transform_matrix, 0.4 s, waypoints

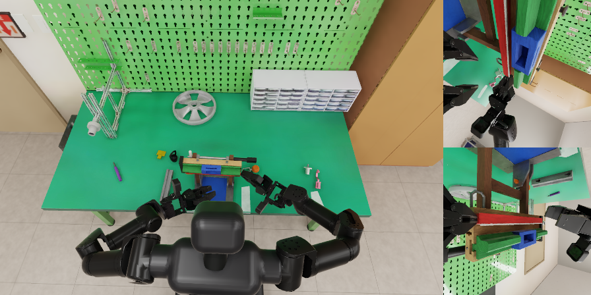R 467 -111 225, 53 85 -1, -1 1 100, 0. L 374 46 212, 49 -87 -10, -75 -48 45, 39. Camera -151 -29 1428, 54 2 -84, 4 -100 0
right matrix: -0.850 -0.005 0.526 0.467 0.526 0.011 0.850 -0.111 -0.010 1.000 -0.006 0.225; gripper: 0.000
left matrix: 0.438 -0.755 0.489 0.374 0.141 -0.480 -0.866 0.046 0.888 0.448 -0.104 0.212; gripper: 0.039

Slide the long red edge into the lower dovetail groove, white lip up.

right matrix: -0.851 -0.002 0.525 0.455 0.525 0.010 0.851 -0.132 -0.007 1.000 -0.007 0.225
left matrix: 0.439 -0.754 0.489 0.375 0.142 -0.479 -0.866 0.046 0.887 0.450 -0.103 0.213; gripper: 0.040
